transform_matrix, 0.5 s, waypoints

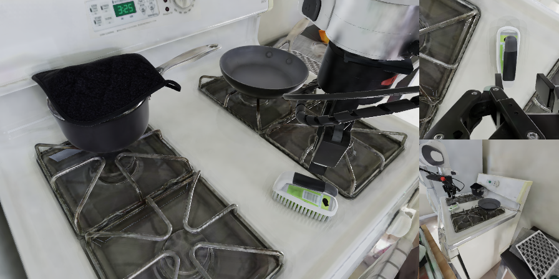R 354 188 127, 0 0 -100, -20 98 0, 44. Camera 332 509 420, 39 -60 -69, -82 -57 3
matrix: -0.979 -0.204 -0.003 0.354 -0.204 0.979 -0.003 0.188 0.004 -0.002 -1.000 0.127; gripper: 0.044

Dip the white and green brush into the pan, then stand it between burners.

matrix: -0.981 -0.194 0.002 0.353 -0.194 0.981 0.002 0.185 -0.003 0.002 -1.000 0.058
